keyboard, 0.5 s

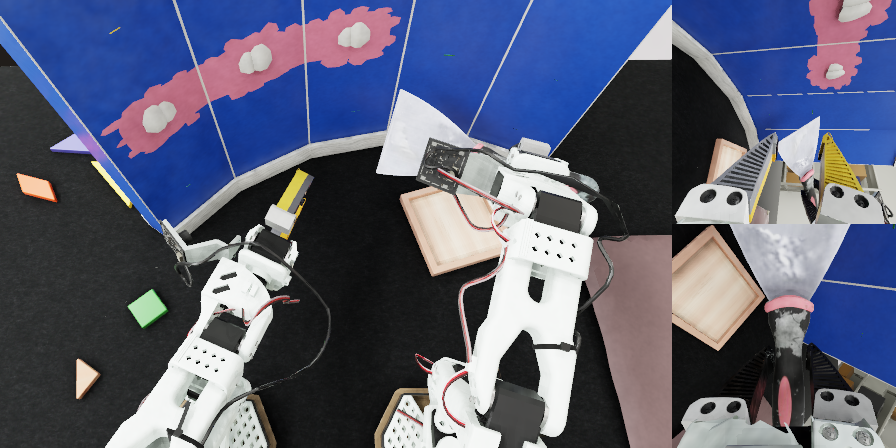R 195 399 253, 19 73 65, 21 -68 70, 20. L -25 405 218, 38 9 92, 19 -98 2, 28. Camera 573, 2 91 42, 100 -2 0

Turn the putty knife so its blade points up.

R> a5 f10 s12 k9 e12 j13 x20 L> d53 f13 w14 i5 e9 l5 x1
